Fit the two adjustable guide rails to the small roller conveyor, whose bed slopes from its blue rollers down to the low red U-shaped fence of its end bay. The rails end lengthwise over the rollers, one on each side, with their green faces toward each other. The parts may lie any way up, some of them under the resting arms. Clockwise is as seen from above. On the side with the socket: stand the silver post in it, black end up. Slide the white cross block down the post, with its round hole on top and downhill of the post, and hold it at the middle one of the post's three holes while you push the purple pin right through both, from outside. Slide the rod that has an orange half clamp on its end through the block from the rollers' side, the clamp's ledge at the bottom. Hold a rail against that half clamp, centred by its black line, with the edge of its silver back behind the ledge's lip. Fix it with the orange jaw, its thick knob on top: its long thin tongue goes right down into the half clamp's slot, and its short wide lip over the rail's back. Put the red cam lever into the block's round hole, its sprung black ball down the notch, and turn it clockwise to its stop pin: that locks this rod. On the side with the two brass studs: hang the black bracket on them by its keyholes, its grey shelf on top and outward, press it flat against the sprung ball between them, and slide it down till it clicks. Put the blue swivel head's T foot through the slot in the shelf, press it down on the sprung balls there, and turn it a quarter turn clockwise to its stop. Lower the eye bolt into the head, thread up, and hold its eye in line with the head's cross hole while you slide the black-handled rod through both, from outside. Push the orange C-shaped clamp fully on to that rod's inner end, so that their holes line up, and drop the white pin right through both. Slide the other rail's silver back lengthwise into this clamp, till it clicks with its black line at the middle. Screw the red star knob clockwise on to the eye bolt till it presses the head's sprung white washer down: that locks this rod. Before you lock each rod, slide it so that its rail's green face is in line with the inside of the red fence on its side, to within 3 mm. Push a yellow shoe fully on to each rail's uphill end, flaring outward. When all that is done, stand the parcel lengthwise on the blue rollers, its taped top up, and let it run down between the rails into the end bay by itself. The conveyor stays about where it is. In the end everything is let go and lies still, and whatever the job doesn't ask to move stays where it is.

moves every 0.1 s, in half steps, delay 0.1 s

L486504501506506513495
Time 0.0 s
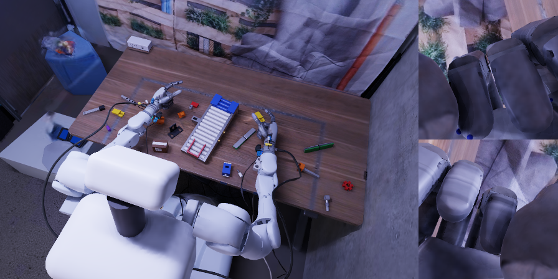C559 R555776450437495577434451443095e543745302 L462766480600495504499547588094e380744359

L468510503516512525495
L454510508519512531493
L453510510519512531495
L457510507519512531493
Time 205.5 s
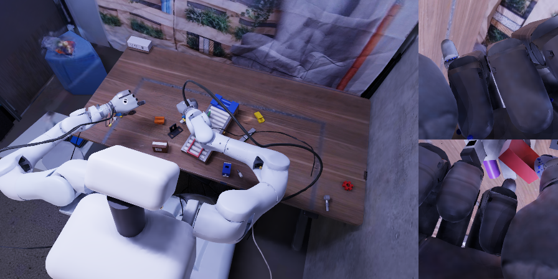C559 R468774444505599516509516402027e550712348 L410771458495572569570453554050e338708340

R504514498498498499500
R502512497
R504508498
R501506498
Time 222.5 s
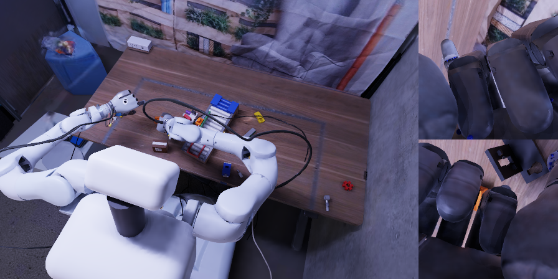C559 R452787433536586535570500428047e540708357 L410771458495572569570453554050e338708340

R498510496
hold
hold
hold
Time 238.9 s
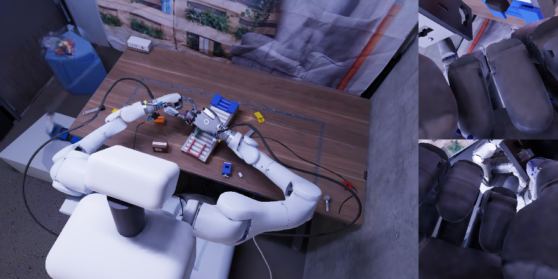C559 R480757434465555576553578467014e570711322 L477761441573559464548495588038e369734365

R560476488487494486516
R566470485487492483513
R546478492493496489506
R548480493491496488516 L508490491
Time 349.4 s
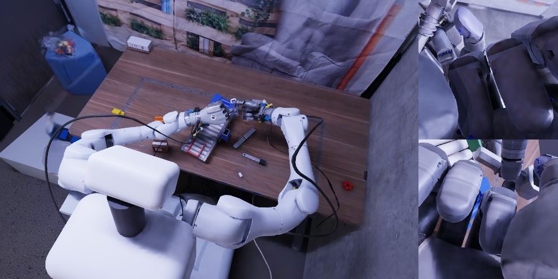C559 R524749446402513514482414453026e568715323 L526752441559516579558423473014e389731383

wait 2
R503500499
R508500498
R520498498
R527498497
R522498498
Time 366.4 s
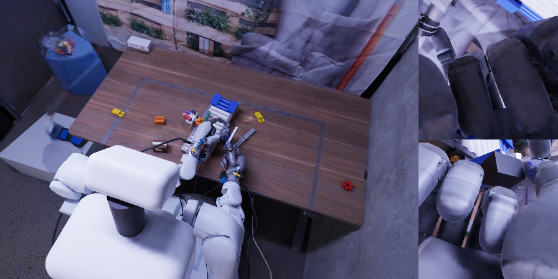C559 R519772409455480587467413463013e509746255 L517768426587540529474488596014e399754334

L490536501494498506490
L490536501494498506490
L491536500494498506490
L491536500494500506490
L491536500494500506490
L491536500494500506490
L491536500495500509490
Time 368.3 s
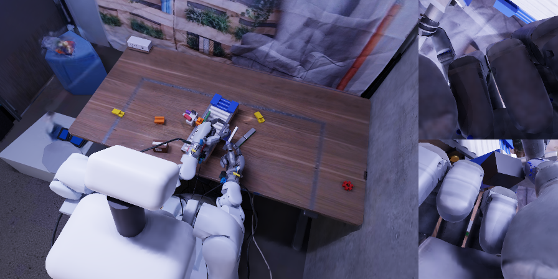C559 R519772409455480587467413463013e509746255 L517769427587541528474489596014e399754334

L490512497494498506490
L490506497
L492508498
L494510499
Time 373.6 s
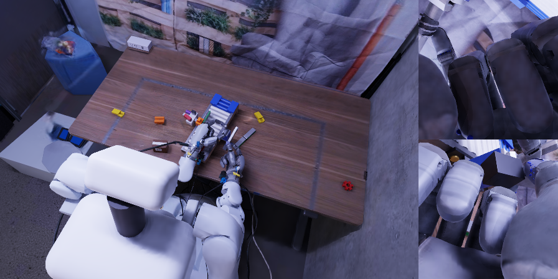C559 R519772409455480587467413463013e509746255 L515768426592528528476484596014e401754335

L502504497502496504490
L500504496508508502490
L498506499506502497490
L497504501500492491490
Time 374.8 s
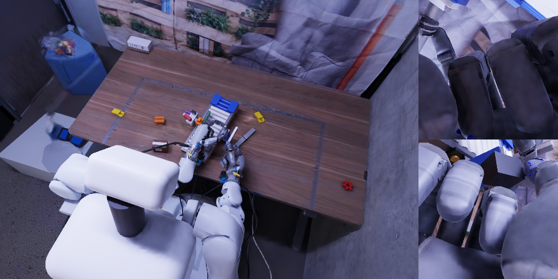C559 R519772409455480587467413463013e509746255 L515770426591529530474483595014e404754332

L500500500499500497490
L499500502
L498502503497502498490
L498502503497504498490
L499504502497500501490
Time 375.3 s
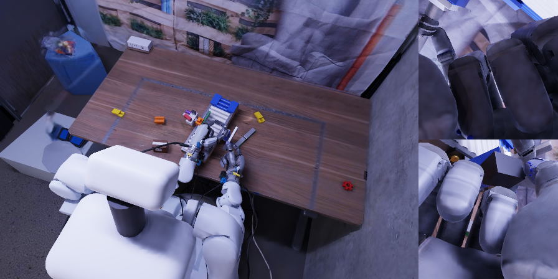C559 R519772409455480587467413463013e509746255 L515770426592528528475485596014e404754332

L501506503498496503490
L502508501501500503490
L500508500503504502490e507500499
L499508502503502499490e511500497
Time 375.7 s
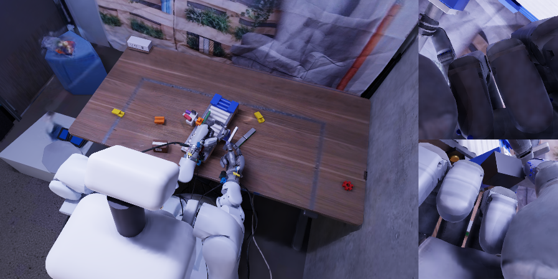C559 R519772409455480587467413463013e509746255 L515771426592529528476484596014e405754332

L497508505
L498508503
L498508503
L498506503
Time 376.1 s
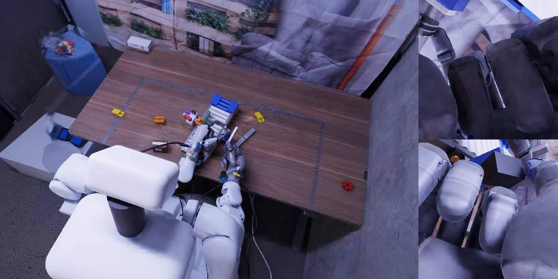C559 R519772409455480587467413463013e509746255 L515771426592528528476484596014e406754331

L498506503
L498508503
L498506503
L499506502
L499506502
L499506502
L499504502
hold
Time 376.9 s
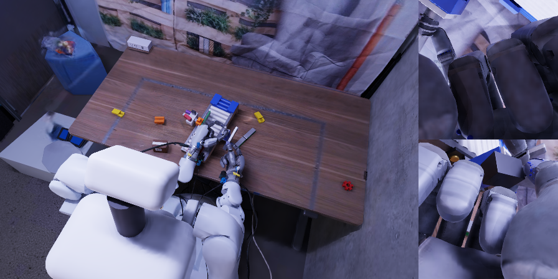C559 R519772409455480587467413463013e509746255 L515772426592528528476484596014e406754331

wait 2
L499500502495498504490
L499500502492498507490
L498500499495498504490
L498504499
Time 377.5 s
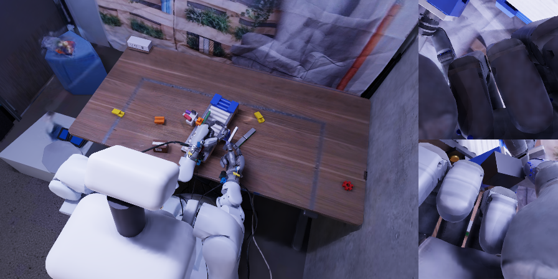C559 R519772409455480587467413463013e509746255 L515772426591532527476486596014e405754330

L498508499
L500510500
L500512500
L500512500
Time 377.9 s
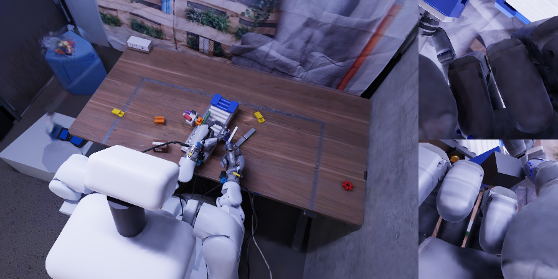C559 R519772409455480587467413463013e509746255 L515773426591532528476486596014e406754329

L499508502
L497506501
L497506501
L497504501
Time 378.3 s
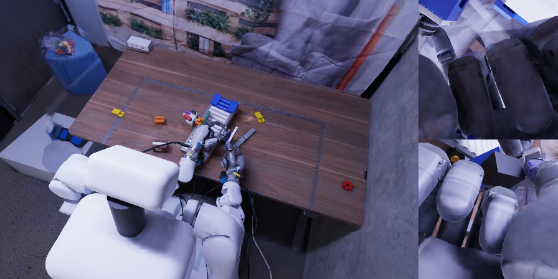C559 R519772409455480587467413463013e509746255 L515773426591532528476486596014e406754330

L497504501
L497504501
L497504501
L497504501
L498504499
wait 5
L500504500501500498490
L500504500505500496490
L500504500505500496490
L502502501504500498490
L503504502
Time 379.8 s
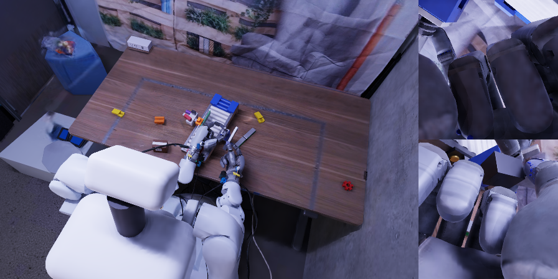C559 R519772409455480587467413463013e509746255 L515773426591528529475484595014e406754331

L503506502
L503506502
L503506502
L503506502
L503506502
L503506502
L503506502
L503506502
L503506502
L503506502
L503506502
L503506502
L502506501
L500506500
L499506502
L499506502
L499506502
L499506502
L499506502e509500492
L499506502e509500492
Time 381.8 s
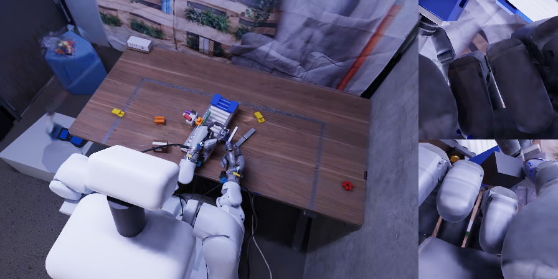C559 R519772409455480587467413463013e509746255 L515773426592528529475484595014e407754332

L498504503
L499504502
L499504502
L499506502
L499504502
L499504502
L499504502
L499504502
L499504502
L499504502
L499504502
L499502502499500497490
L497498501500498496490
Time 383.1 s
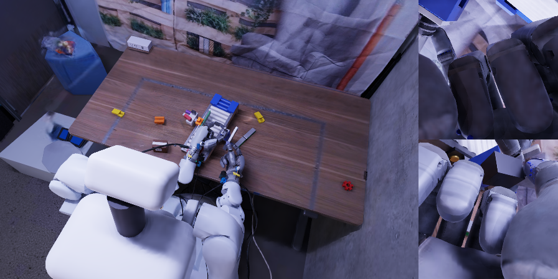C559 R519772409455480587467413463013e509746255 L515773426592528529475484595014e408754331

L497500501499500495490
L499502502497500494490
L499504502
L502508501
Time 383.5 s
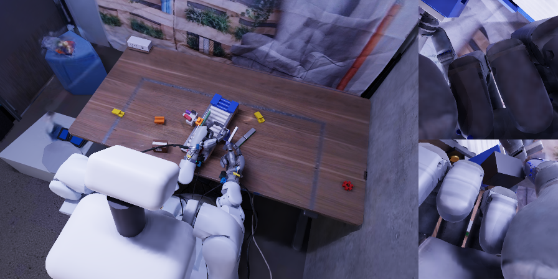C559 R519772409455480587467413463013e509746255 L514772426593524529474485595014e409754331

L502510501e512500491
L502512501e513500489
L501514503498500503490
L503514502
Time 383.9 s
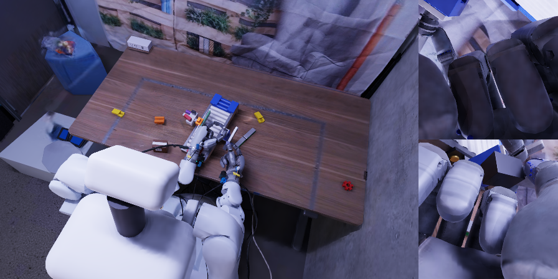C559 R519772409455480587467413463013e509746255 L514772426593523530474484595014e410754330

L503514502
L502514501
L502514501
L502514501
L502514501
L502514501
L502514501
L502514501
L502514501
L502514501
L502514501
L502514501
L502514501
L503510502494498506490
L503506502492498509490
L502506501493498508490
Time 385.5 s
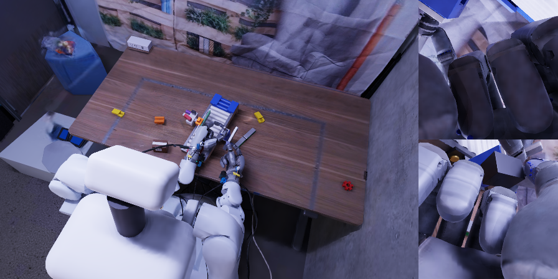C559 R519772409455480587467413463013e509746255 L514773426592525530473485595014e410754329

L500504500495498504490
L500504500
hold
hold
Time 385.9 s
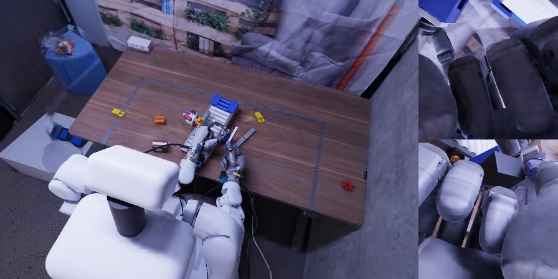C559 R519772409455480587467413463013e510746255 L515774426591530530473487595014e410754327

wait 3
R506494501501494487491
R512488502500486472491
R518482505499482465491
R519478506500484463491
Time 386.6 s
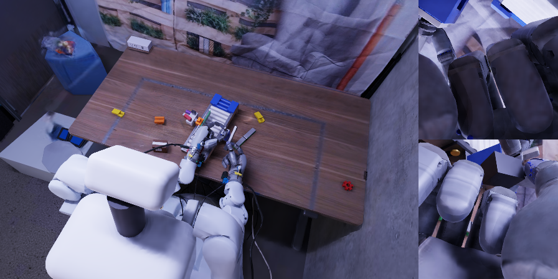C559 R520771409448486584459417461013e514745255 L515774426591530530473487595014e410754327

R519480506500484463491
R518484505499482465491
R518486505499482465491
R519486506500484463491
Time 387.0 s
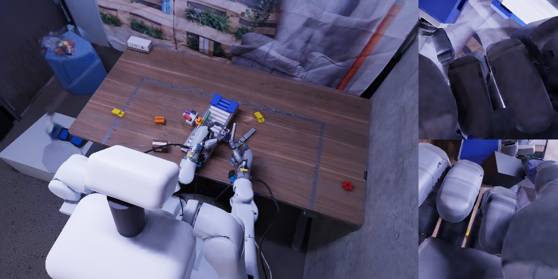C559 R523768409436502577445429456013e526743256 L515774426591530530473487595014e410754327

R518488505499484465491
R518488505499484465491
R518490505500484463491
R518492505500482463491
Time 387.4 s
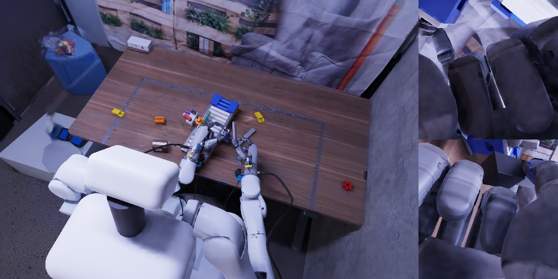C559 R526767410431519570434444450013e537740258 L515774426591530530473487595014e410754327

R517494507499482465491
R519496506499484465491
R519498506497484464491
R519500504497484464491
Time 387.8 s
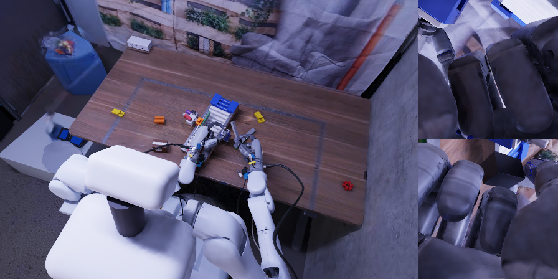C559 R528766411429534562430458443013e546736260 L515774426591530530473487595014e410754327

R519500506499484465491
R518502505499484465491
R518504505499484465491
R516506504499482465491
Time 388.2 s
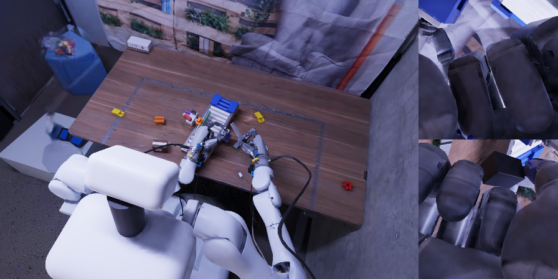C559 R532766412435554553428478434013e556729263 L515774426591530530473487595014e410754327

R516510504499482465491
R516512504499484465491
R515516506497484464491
R515520506497484466491
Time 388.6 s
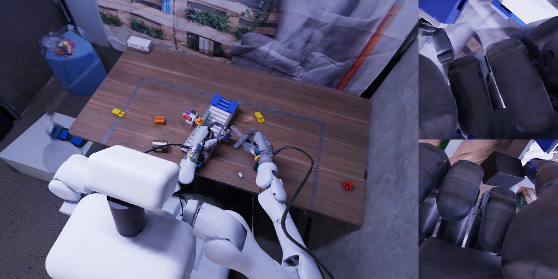C559 R535768412445570545433495426013e563722267 L515774426591530530473487595014e410754327

R516522504498484467491
R514526503498484467491
R512530502499484469491
R511528504498486471491
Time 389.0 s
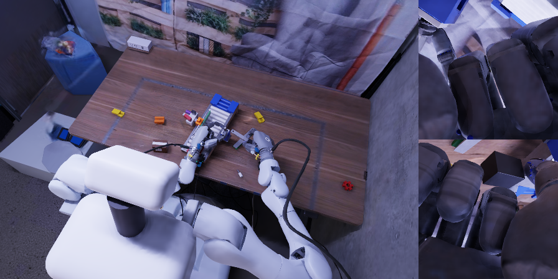C559 R538773413458582539443509419013e568717272 L515774426591530530473487595014e410754327

R508520502498492483491
R500514504499496493491
R497516505
R497516505
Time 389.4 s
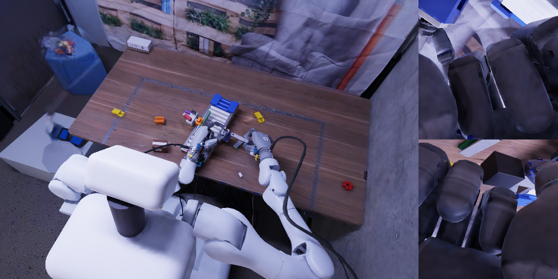C559 R539777414465587536448514416013e569716274 L515774426591530530473487595014e410754327

R497516505499500497491
R497514505
R497514505499498497491
R498514503
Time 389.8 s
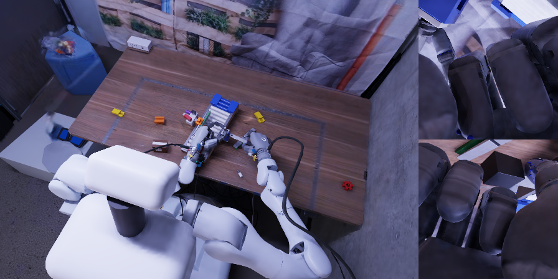C559 R538780414466587536449515415013e569718275 L515774426591530530473487595014e410754327

R499508502
hold
hold
hold
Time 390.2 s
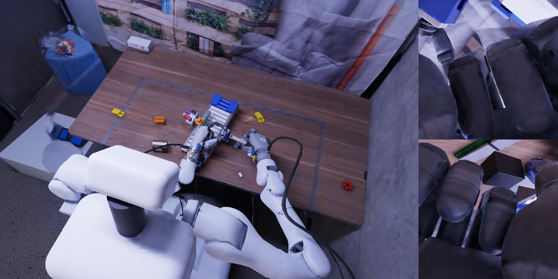C559 R538781415466587535450515415013e568719276 L515774426591530530473487595014e410754327

hold
R501498503
R498496503497500501491
R498496503
R496496502
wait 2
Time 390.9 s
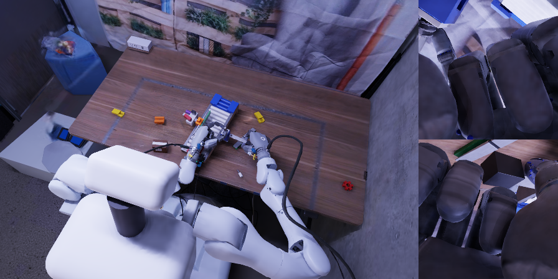C559 R537781415466588534450514415013e568719277 L515774426591530530473487595014e410754327

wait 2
R498500499
R496502500
R495502501
R495500501
R496498502
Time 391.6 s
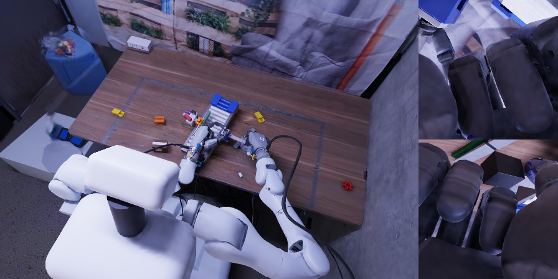C559 R536781415466588534449513415013e568720277 L515774426591530530473487595014e410754327

R496500502
R495500501
R494500503
R495500501
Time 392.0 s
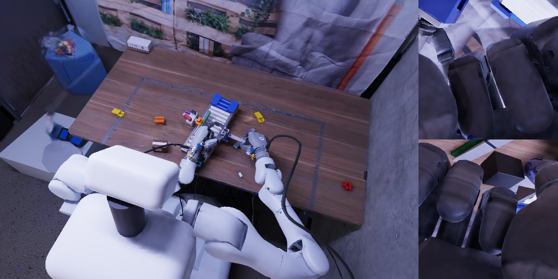C559 R536781416466588534449514415013e568720277 L515774426591530530473487595014e410754327

hold
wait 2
R495502504
R490500506498500499491
R490500506
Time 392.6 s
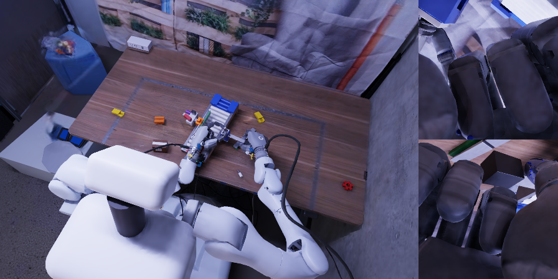C559 R535781416467588534449514415013e568721277 L515774426591530530473487595014e410754327

R493498505
R496500502
hold
hold
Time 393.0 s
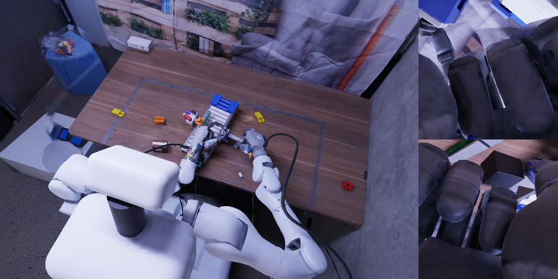C559 R534781417467588533450513415013e567722279 L515774426591530530473487595014e410754327

hold
R495500501498500499491
R490500506497502498491
R486500508
R486500508
R491500504
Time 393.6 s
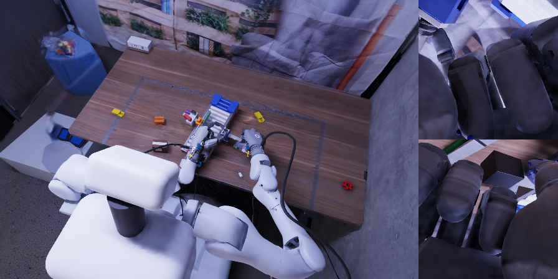C559 R532781418468589532449512415013e567723280 L515774426591530530473487595014e410754327

R496500502
R497500501
hold
hold
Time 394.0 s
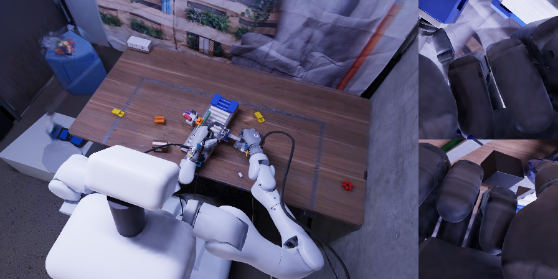C559 R531781418468589532449512415013e566724281 L515774426591530530473487595014e410754327

hold
hold
L500502500500500500514
L500502500500500500512
L500502500500500500509
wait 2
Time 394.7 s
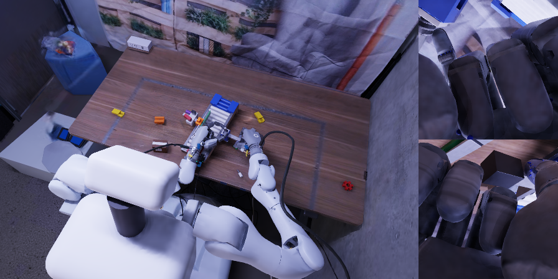C559 R531781418468589532449512415013e566724281 L515774426591530530473487595020e410754327

hold
L503496499
L504492500
L507482499
L511470497
L515454497
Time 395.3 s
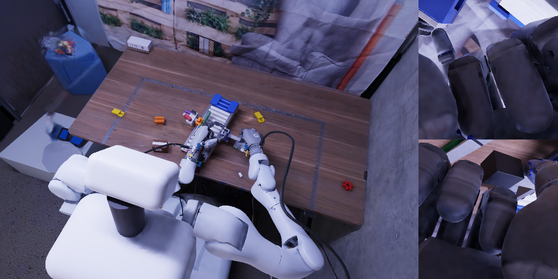C559 R531781418468589532449512415013e566724281 L515774427590531530473488595020e410754326

L521442496
L518454497
L513472494
L510484494
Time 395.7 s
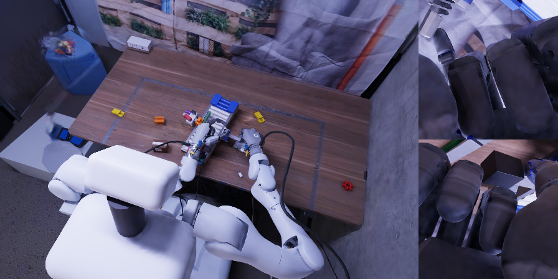C559 R531781418468589532449512415013e566724281 L516768427590531530472488595020e410754324

L509484496
L509482496
L509482496
L508486498
L506488497
